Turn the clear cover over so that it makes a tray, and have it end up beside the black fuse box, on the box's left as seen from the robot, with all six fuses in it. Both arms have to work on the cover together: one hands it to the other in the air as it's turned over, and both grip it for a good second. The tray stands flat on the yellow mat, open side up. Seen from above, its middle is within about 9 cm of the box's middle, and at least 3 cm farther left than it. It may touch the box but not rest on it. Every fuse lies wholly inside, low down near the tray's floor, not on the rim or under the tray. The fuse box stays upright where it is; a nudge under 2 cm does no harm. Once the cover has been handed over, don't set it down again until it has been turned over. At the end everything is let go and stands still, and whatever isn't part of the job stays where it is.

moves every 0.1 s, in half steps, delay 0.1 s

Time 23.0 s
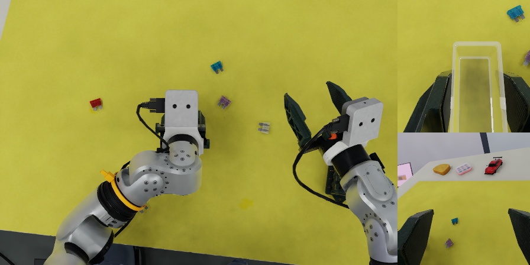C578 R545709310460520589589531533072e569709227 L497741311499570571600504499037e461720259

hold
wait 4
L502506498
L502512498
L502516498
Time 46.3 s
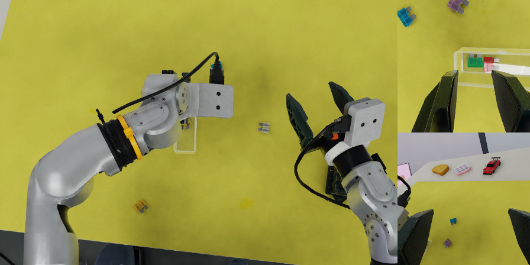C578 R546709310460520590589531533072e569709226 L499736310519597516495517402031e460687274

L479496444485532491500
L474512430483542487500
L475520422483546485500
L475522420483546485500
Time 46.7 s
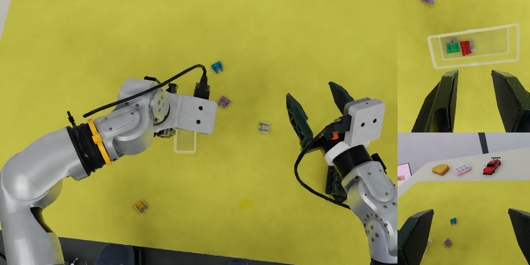C578 R546709310460520590589531533072e569709226 L494735303524597506479511403031e450686273

L475518420483548485500
L475518422483548485500
L473518422480548484500
L473518422480548484500
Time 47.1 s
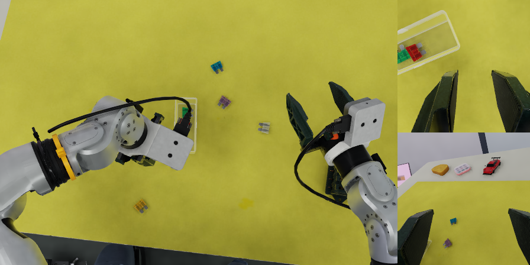C578 R546709310460520590589531533072e569709226 L487739289531594488452504412031e438688268

L471516426483546485500
L483510447489532489500
L486510453489528491500
L484512455489526493500
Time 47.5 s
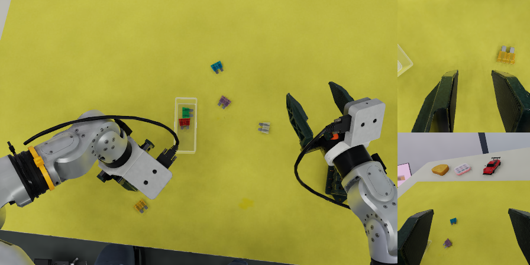C578 R546709310460520590589531533072e569709226 L483741280534591475436503423031e432689264

L478514454487524493500
L485512463490518495500
L491516471492512497500
L498518476494508499500
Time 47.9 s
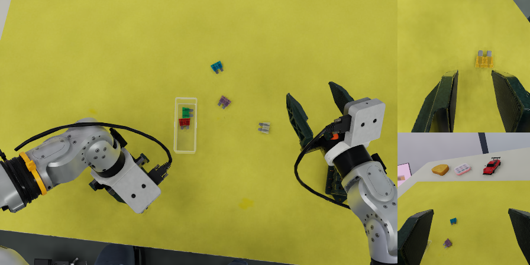C578 R546709310460520590589531533072e569709226 L481742274533589468427502431031e430690262

L498520478494504499500
L500520482496502498500
L500520482494502499500
L500520482494502499500
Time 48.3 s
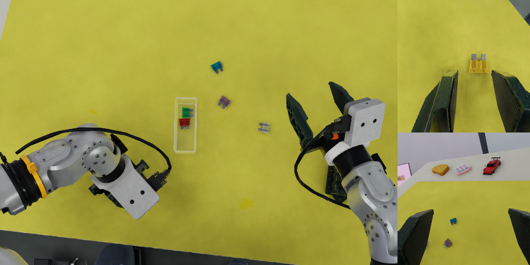C578 R546709310460520590589531533072e569709226 L480745273533588466425502433031e430691262

L500518482494502499500
L501514486
L501508488
L501506488
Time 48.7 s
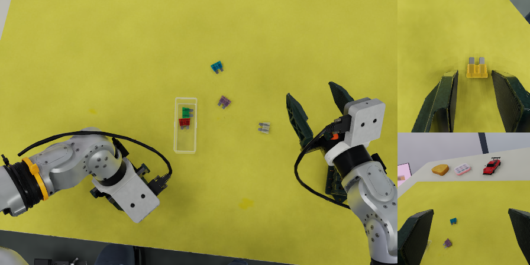C578 R546709310460520590589531533072e569709226 L480747272532588466425502434031e430692262

L499506488
L499506488
L499506488
L499504490
L499504490
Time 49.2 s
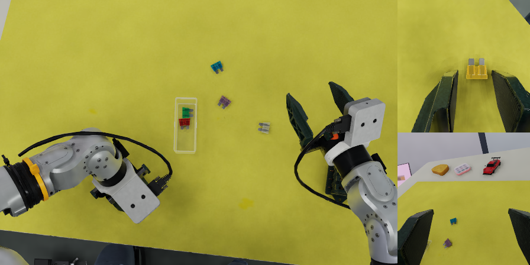C578 R546709310460520590589531533072e569709226 L480747271532588466425502434031e430692262

L499504492496500498469
L499504492496500500469
L502504496498498498483
L500504496498498500484
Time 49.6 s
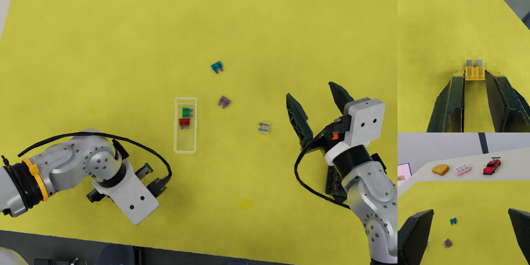C578 R546709310460520590589531533072e569709226 L480747271532588465424502435017e430692262

L500504496498498500484
L500504496498498500484
L504482504500492502490
L509462509502484504490
L520444524507472505490
L529436536509466507490
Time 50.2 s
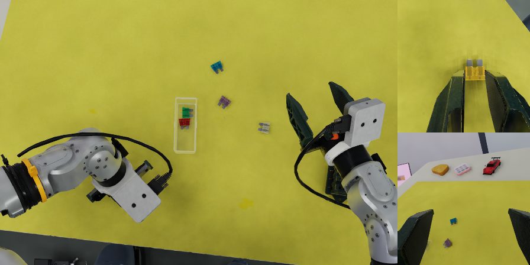C578 R546709310460520590589531533072e569709226 L481744272533589468428501430018e430691262

L532452543511462509490
L534466547511460509490
L535478551511458509490
L533482553511458511490
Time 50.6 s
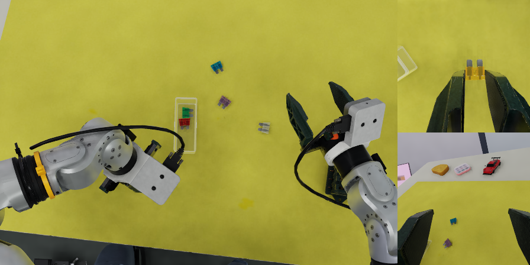C578 R546709310460520590589531533072e569709226 L486737279533593482444503417018e434687265

L531484555513456511490
L531484557513456511490
L531482557513456511490
L529482560515456511490
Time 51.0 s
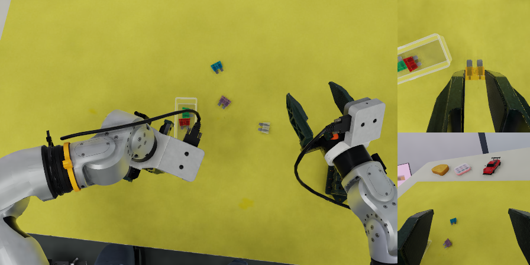C578 R546709310460520590589531533072e569709226 L493735288529596496465506407018e442686270

L527484558515456511490
L527486558515456509490
L518488541508470505490
L511502531506478503490
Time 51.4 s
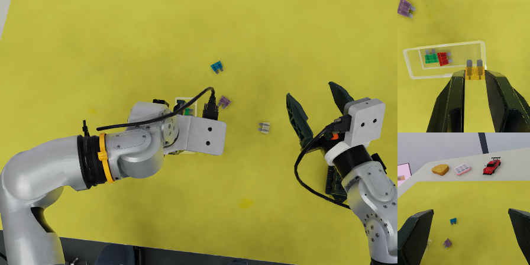C578 R546709310460520590589531533072e569709226 L498734297522597509486512402018e452686274

L508514525506484501490
L510516519506490501490
L501516514506494501490
L499514510
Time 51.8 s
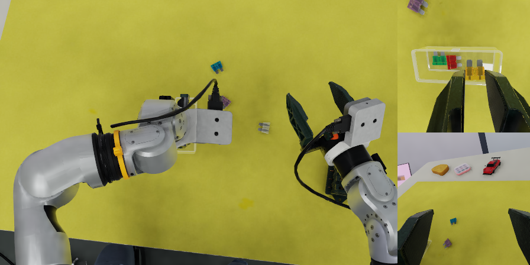C578 R546709310460520590589531533072e569709226 L499737300519597512495513401018e456687274

L501514506
L503512506
L503512506
L503512506
